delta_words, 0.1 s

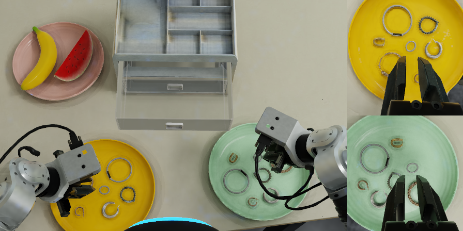R 175 811 283, -44 87 23, 50 2 87, 14. L -158 808 222, 46 86 19, 41 -2 -91, 16. Camera 874, 0 91 41, 100 0 0

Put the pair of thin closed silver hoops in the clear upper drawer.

R right 2 up 6 away 5 tipaway 2 cw 1 close 1 L left 3 up 1 away 2 ccw 1 close 1
